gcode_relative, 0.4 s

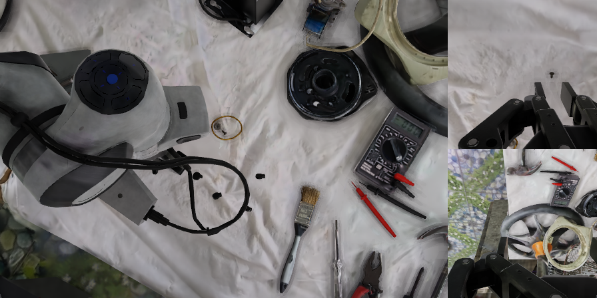R 345 -333 386, 44 0 -90, -1 100 0, 88. L 350 126 39, -1 -1 -100, 13 99 -1, 25. Camera 250 -46 886, 18 9 -98, 46 -89 0

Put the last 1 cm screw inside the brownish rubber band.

T2 G91 G1 X-0.2 Y0.3 Z-11.9 A0.2 B0.4 C0.0 S24.6
